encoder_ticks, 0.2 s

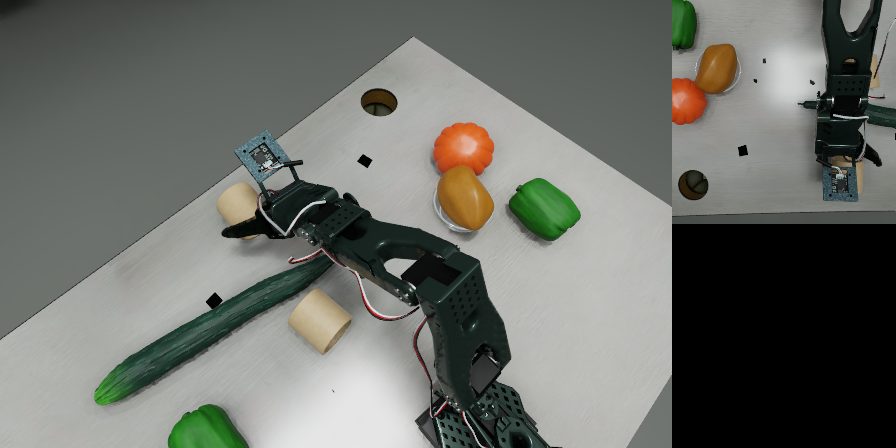R joints -3 34 -1 9 89, 346 23 56, 74 4 -67, 1 -100 -5, 77. Camera 74 139 553, 34 -30 -89, -64 -77 2
2016,2432,2041,2151,3063,77

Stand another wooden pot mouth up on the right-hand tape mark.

2006,2544,1961,2101,3064,77
